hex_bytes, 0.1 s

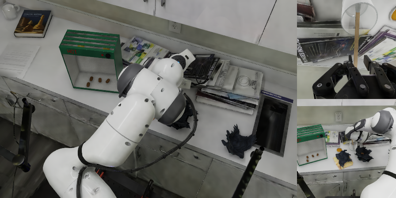R 147 1067 999, 9 76 64, -99 -1 15, 35. Camera 1227, 0 80 60, 100 0 0

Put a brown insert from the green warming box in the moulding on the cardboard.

8438F17E08087D380398D
